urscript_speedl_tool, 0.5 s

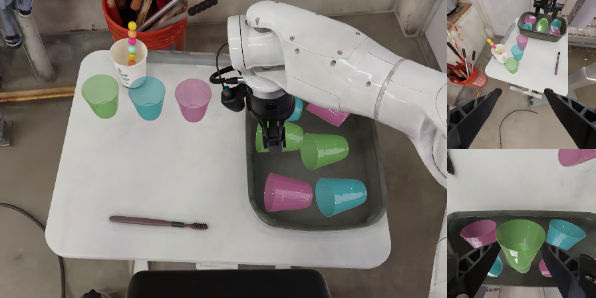R 119 776 479, 17 98 -1, 1 1 100, 63. L -363 633 488, 54 83 15, 27 0 -96, 84. Camera 858, 2 87 50, 100 -3 0

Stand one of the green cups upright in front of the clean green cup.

speedl(in_tool([-0.008, 0.001, -0.048, 0.00, 0.01, 0.00]), a=5) # right
rq_move(188) # right
speedl(in_tool([0.000, 0.000, 0.000, 0.00, 0.00, 0.00]), a=5) # left
rq_move(0) # left
